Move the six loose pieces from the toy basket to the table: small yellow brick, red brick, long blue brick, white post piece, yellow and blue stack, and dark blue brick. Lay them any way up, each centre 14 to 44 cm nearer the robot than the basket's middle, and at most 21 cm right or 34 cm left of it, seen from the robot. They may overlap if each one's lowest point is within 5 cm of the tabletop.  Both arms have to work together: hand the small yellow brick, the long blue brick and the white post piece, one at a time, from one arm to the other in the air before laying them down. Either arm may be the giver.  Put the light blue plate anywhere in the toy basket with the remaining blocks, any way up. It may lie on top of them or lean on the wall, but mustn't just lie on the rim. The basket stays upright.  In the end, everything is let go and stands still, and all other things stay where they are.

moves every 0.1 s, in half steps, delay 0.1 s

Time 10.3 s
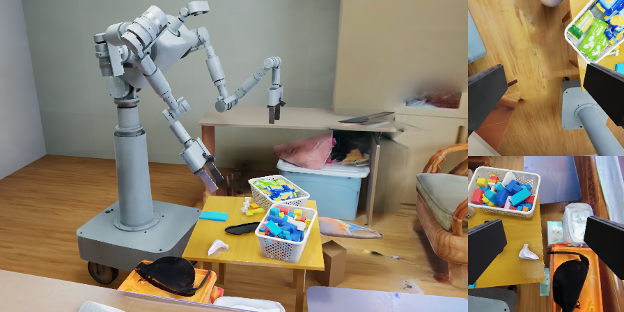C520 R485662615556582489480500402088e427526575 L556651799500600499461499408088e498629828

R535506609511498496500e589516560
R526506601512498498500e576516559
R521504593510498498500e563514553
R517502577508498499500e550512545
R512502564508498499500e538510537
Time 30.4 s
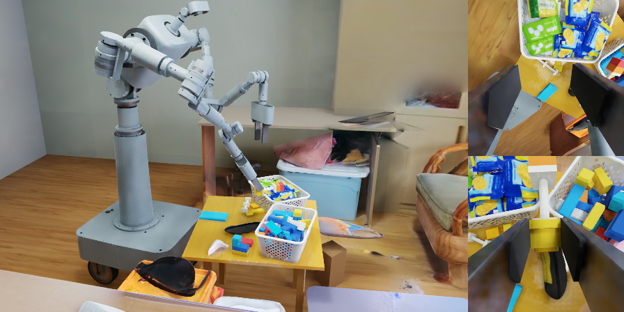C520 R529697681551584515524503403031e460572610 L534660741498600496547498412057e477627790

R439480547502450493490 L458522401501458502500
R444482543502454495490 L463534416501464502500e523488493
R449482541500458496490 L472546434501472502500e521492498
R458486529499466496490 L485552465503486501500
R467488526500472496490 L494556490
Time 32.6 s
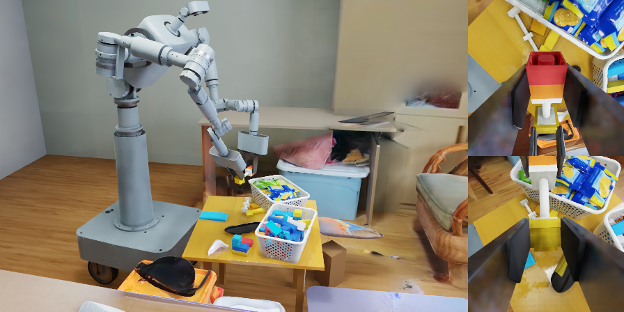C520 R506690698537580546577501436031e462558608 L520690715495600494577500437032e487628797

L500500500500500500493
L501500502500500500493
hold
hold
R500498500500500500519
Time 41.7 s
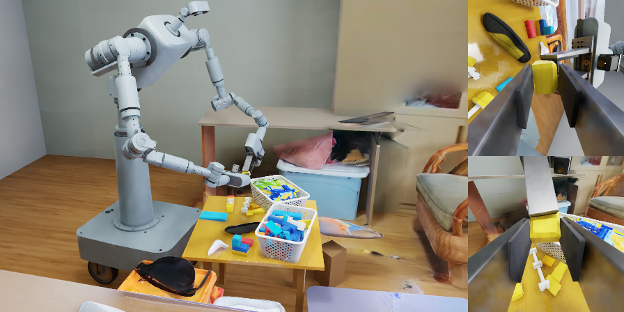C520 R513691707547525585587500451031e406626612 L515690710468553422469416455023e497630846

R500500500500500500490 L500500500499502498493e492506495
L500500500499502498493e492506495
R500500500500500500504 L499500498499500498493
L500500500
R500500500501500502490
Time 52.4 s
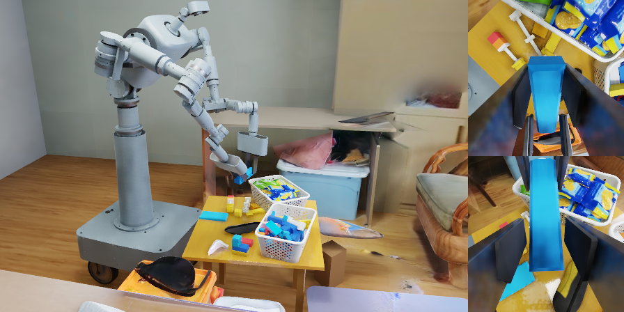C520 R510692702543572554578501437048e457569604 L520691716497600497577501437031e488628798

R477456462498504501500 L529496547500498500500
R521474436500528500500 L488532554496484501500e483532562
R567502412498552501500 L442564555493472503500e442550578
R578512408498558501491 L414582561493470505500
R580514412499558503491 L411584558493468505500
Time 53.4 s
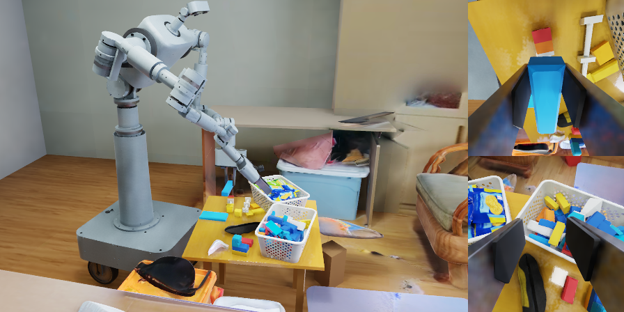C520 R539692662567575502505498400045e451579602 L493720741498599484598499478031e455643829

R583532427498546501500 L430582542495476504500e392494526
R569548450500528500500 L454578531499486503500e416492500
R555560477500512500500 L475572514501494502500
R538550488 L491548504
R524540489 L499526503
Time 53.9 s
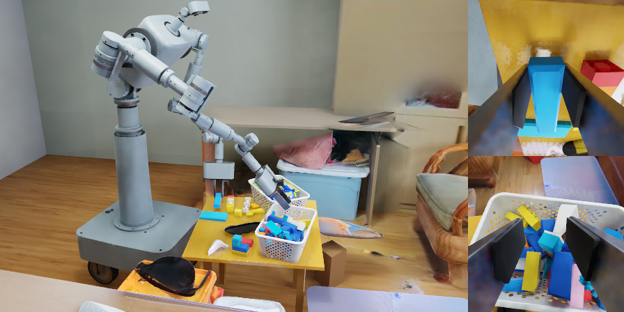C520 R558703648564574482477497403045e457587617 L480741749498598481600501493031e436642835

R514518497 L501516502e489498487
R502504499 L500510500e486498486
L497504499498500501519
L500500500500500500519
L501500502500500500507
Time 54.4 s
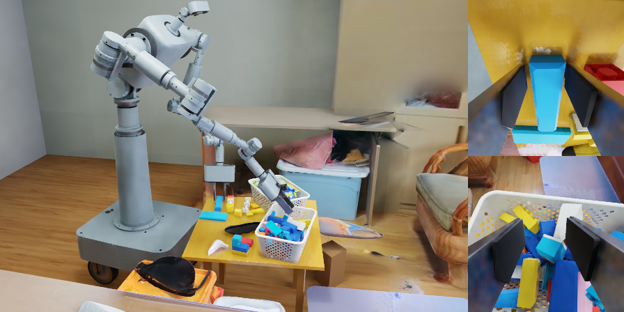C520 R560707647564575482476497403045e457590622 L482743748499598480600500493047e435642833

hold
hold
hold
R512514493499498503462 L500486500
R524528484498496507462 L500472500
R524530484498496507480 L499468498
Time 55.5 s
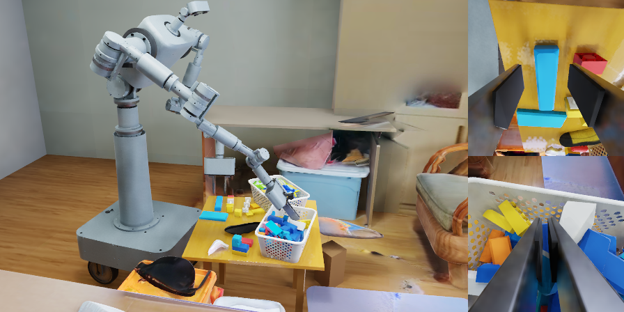C520 R566717644561577483480494402005e458596633 L482733748498598480600500494050e433642834

R498514501 L500490500
R498504501
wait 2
R500502500
R502504499
R500506500
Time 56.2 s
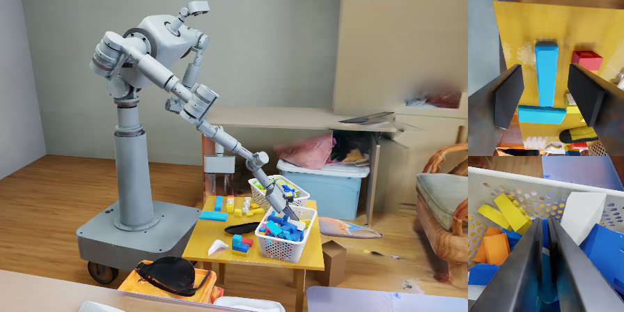C520 R566720644561577483480494402005e458598637 L482731748498598480600500494050e433642834

R500506500
R500506500
R500506500
R500506500
R500500500
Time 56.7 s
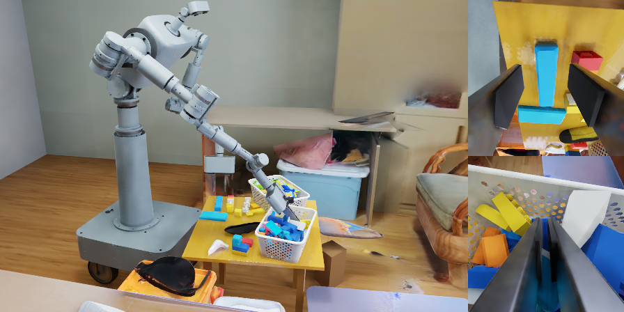C520 R567721644561577483480495402005e458599639 L482731748498598480600500494050e433642834

R500500500
hold
R498500501
R498498501
hold
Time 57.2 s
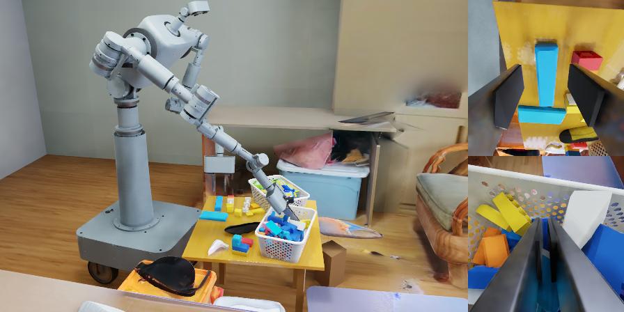C520 R567721644561577483480494402005e458599640 L482731748498598480600500494050e433642834

hold
R500500500497502499500
R502500506
R505500513
R504500511
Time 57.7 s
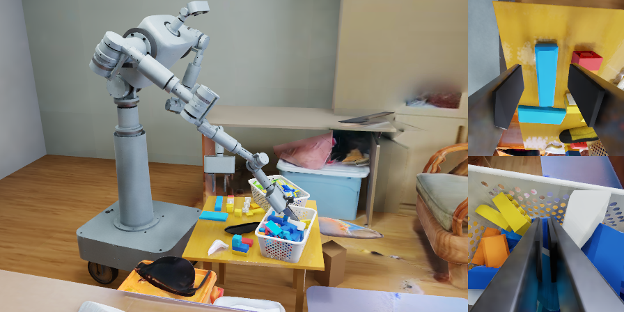C520 R567721644561577482479493402005e458599640 L482731748498598480600500494050e433642834

R504500511
R504494509
R502490506
R499492498500500500540
R496498500500500500540
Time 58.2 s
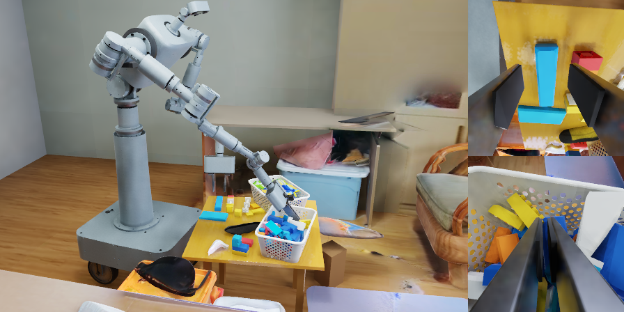C520 R567720648561577483480494402013e459599642 L482731748498598480600500494050e433642834

R495500498500500500523
R495500498
R497508497
R499516498
R500512500
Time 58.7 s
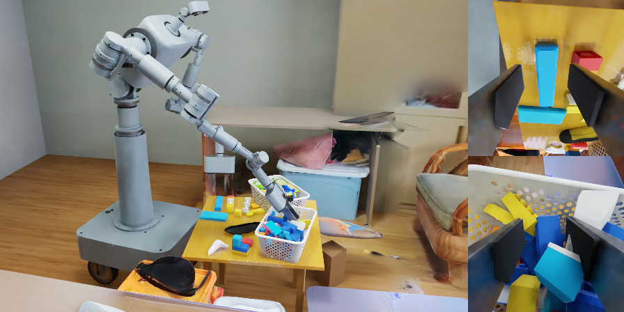C520 R566721646561577483480494402045e458599641 L482731748498598480600500494050e433642834

R499512503
R500514500
R500510500
R498508501
R500504500500502500479
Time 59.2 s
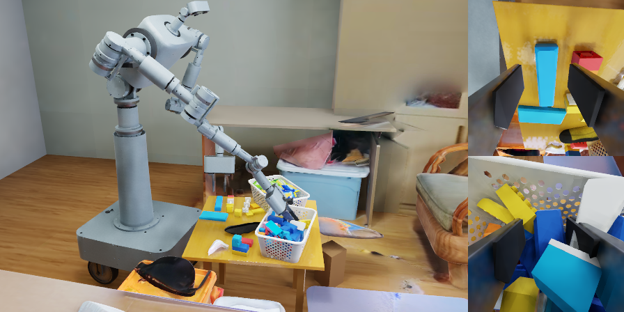C520 R567724647561577482480494402045e458601646 L482731748498598480600500494050e433642834

R500502500500502500479
R500500500500500500492e496506495
R498500501500500500493e495504491
R499500498500502500493
hold
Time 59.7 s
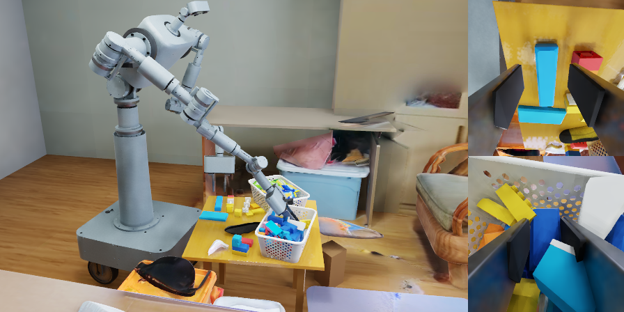C520 R567724647561577482479494402032e457602647 L482731748498598480600500494050e433642834

hold
hold
hold
hold
R500474500 L506470498
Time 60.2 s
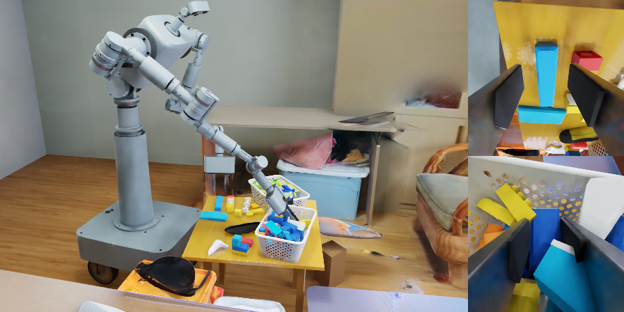C520 R567724647561577482479494402032e457601646 L482731748498598480600500494050e433642834

R500448500 L509438496
R502424506 L531426497
R500414494 L551424500
R458442531501494497490 L569426501
R421474562504492499490 L579430504
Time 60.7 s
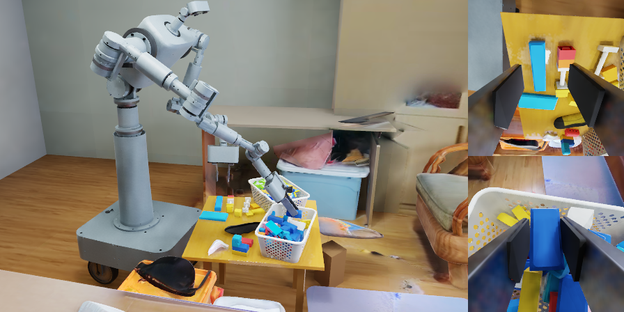C520 R564709649561577482479494402032e458593628 L488715749497598481600501493050e436642832

R405490577503490501490 L583434504
R402494580502490499490 L585436504
R401510587504488499490 L576442503
R402524580504490500490 L565450503e570498492
R406542579504492500490 L549464500e561498502
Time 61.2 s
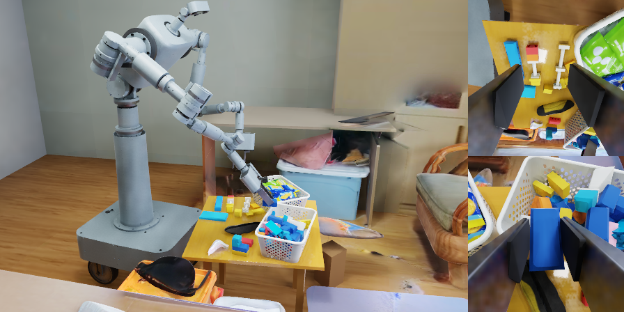C520 R541707667563577489487496401031e453593617 L506700751497598481600501493050e450643827

R409558576504492499490e484544530 L536474503
R409566576503490501490e480548538 L518486502
R412566577503490501490 L506496500
R427572562502494499490
R441578548502496499490
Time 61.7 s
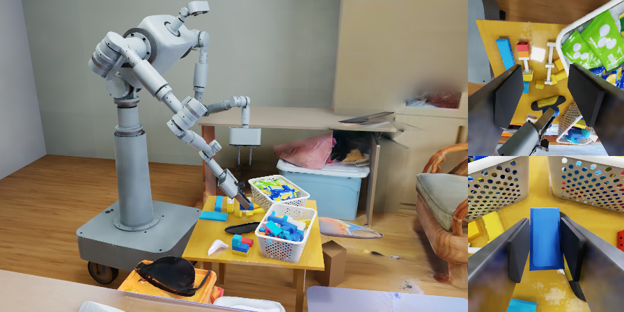C520 R515724689563577497495500400031e446607625 L514694750498598480600501493050e459642827

R466574528 Le512500508
R490568508 Le512500508
R496550501
R499530498
R501516502e502502512
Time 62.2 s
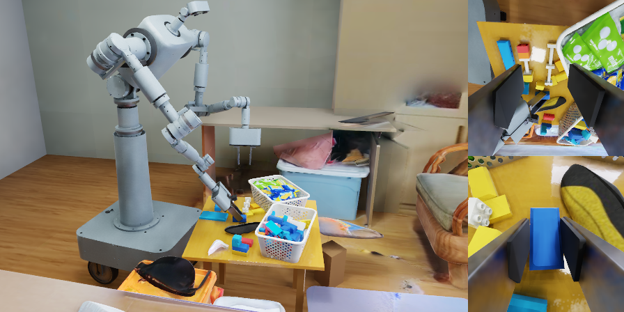C520 R508741693563577498497500400031e440617635 L514694751498598481600501493050e460642828

R503508501
R503502501500498500521
R500500500500500500521
R502498499500500500510
hold
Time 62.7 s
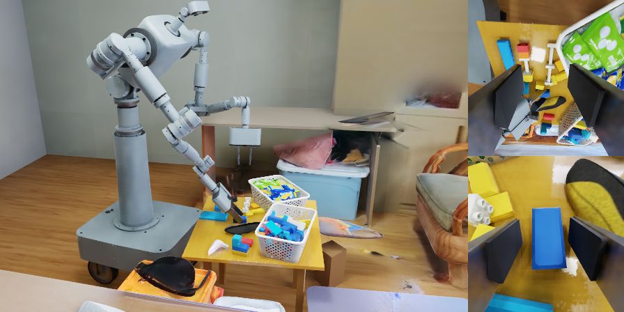C520 R509742694563577499497501400052e440618637 L514694751498598481600501493050e460642828

hold
hold
R494470500
R490440502
R471430507501502502500
R450426515501504504500
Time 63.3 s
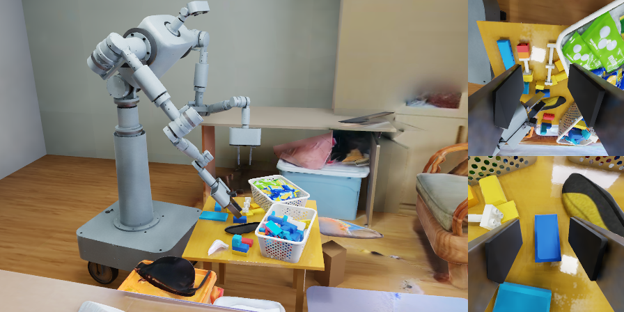C520 R506734694563577498496501400052e441615633 L514694751498598481600501493050e460642828

R416450526500508506531
R385472542501512508531
R370480548504512511514
R374480546504512511500e479526523
R377488543502514510500e477530535
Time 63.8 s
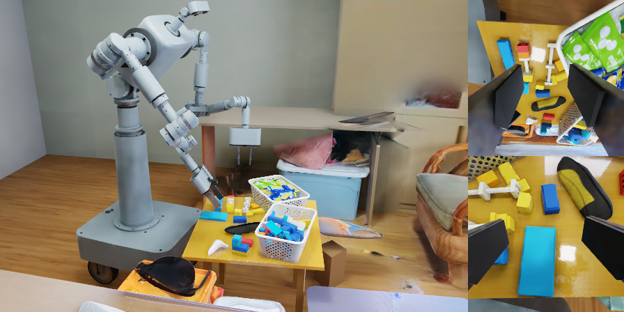C520 R480723701557582492486500401083e438617630 L514694751498598481600501493050e460642828

R385496542502512510500
R444532526503506507500
R501564508501502504500
R517556494
R516542496
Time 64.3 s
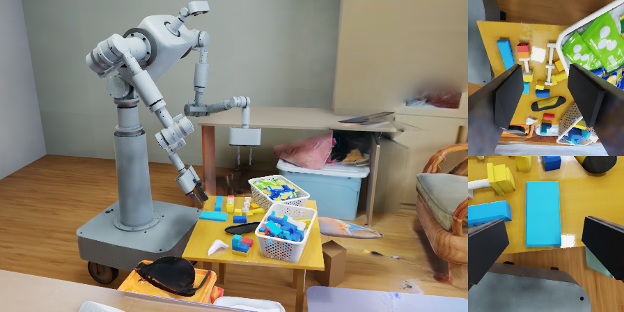C520 R464730707551585489479500402083e432623638 L514694751498598481600501493050e460642828

R510520498
R503502501
hold
hold
hold
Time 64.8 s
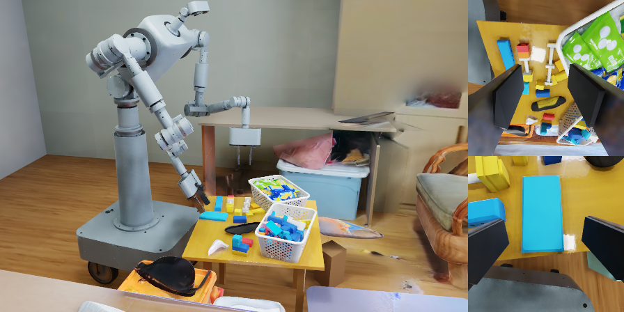C520 R466734706551585488478499402083e431624639 L514694751498598481600501493050e460642828

R505516502499502498500
R511534506
R514536503
R516530498
R516526496
R514524497
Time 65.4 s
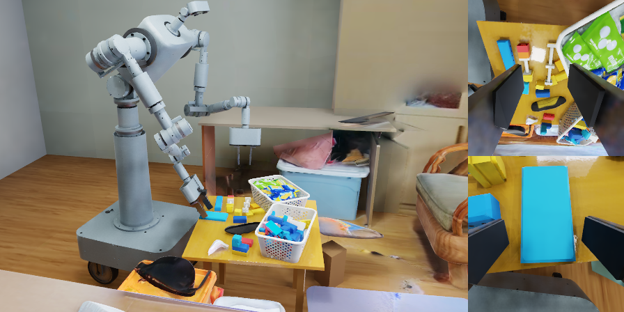C520 R469741707551585488478500403083e430626643 L514694751498598481600501493050e460642828

R507514497500502500473
R502502499500502500473
R501498502500500500489
R500500500500500500493e492504497
R500500500500500500493e492504495
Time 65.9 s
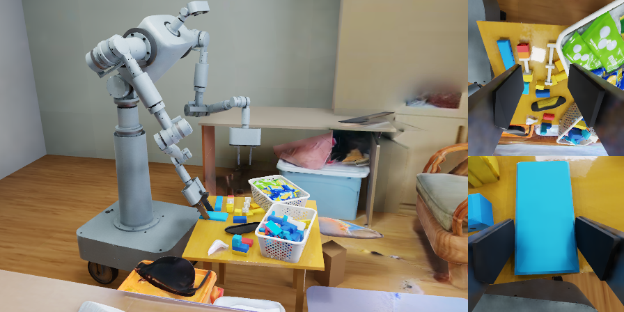C520 R471744707552585488477500403064e430627645 L514694751498598481600501493050e460642828

R500500500500500500493
hold
hold
R502470499
R504440499
R542430480500502500490
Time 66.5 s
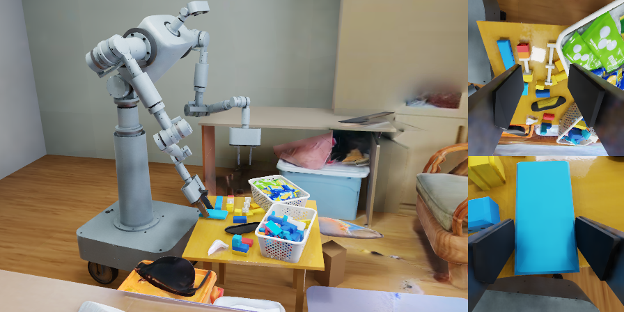C520 R470739707551585488477500403064e431625643 L514694751498598481600501493050e460642828

R579428465500504500490
R600434453499506498504
R610438447499508498500
R612440446499508498490
R613440448499508498490
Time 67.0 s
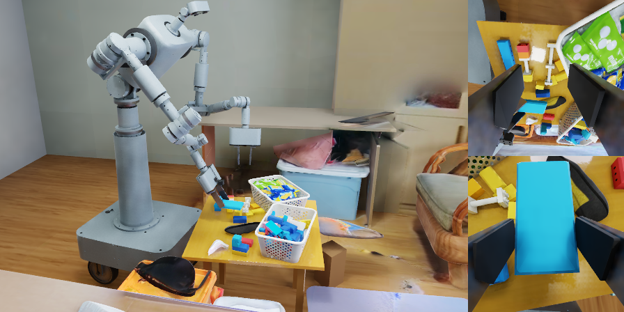C520 R492722697550585485472499404063e442614632 L514694751498598481600501493050e460642828

R614440445500508500504e548438475
R614442445499506498500e548438479
R619452441497506499490
R618462444
R620478443499504498504
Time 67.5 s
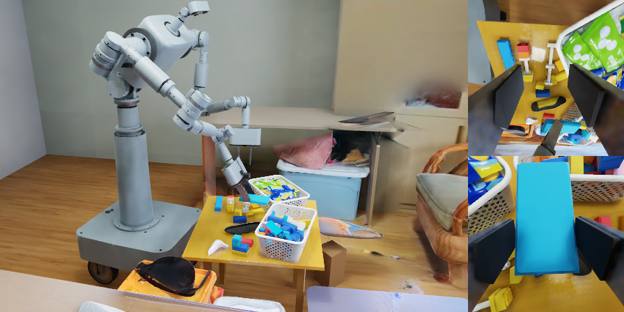C520 R522709683549585482467498406063e453600627 L514694751498598481600501493050e460642828

R619490441
R615500443499502498490
R613504448502500499504
R585532453
R558554471500502500490
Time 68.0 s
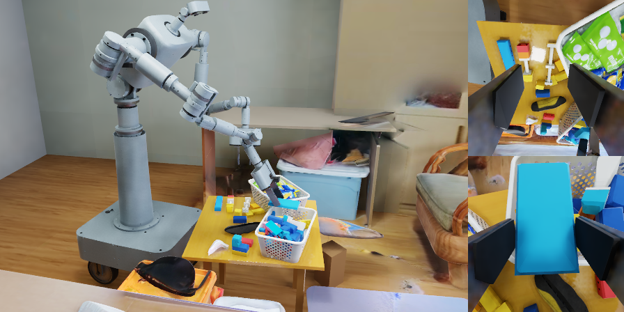C520 R550708669549585481467499406063e458595632 L514694751498598481600501493050e460642828

R523564487
R500564500500502500504
R496548500
R494532502
R496520501
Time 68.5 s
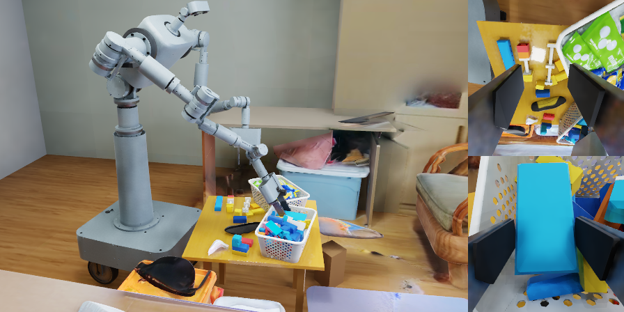C520 R559723666550584481465499406063e458601650 L514694751498598481600501493050e460642828

R497510499
R500504500498500501517
R500502500498500501517
R498500501500500500507
Re497504493
